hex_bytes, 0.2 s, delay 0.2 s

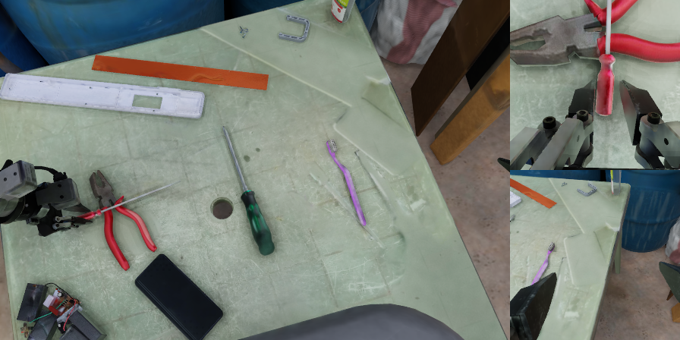R 403 673 296, -47 60 65, 81 -2 59, 88. L -321 899 245, 37 92 12, 31 0 -95, 22. Camera 916, 0 94 35, 100 0 0

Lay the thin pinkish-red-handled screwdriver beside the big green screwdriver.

8008008008008008000008077F77FA800800800FFF
